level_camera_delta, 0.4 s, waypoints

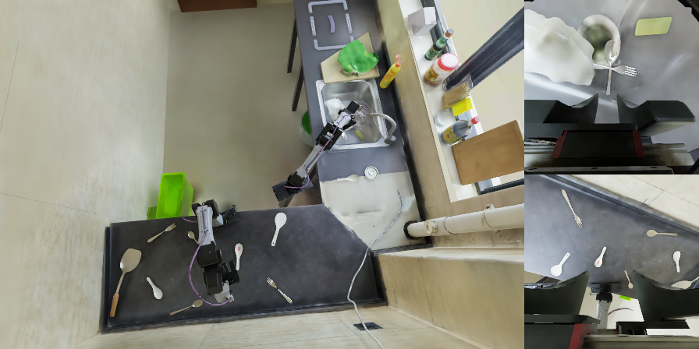R -168 1308 -113, 20 87 -46, -92 0 -39, 87. L 515 1708 777, 29 93 21, 49 4 -87, 37. Camera 1632, 0 97 26, 100 0 0

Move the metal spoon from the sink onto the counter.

R500500500500500500500 L494533502496497502501
